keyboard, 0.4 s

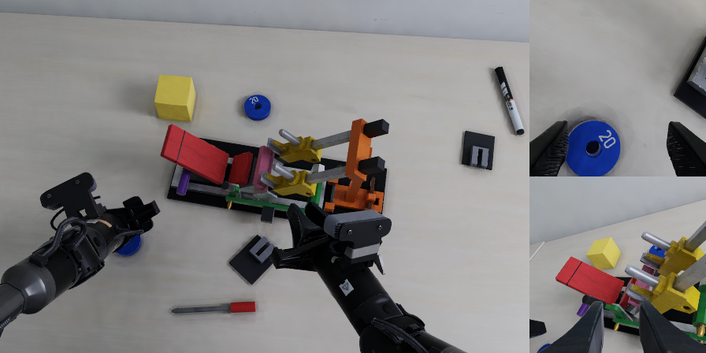R 54 754 279, -43 32 84, 86 45 26, 24. L -232 880 314, 3 85 52, 89 -26 37, 69. Camera 951, 0 91 41, 100 0 0

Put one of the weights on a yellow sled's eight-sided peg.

R> d1 r1 L> d2 f5 s11 k6 q1 j5
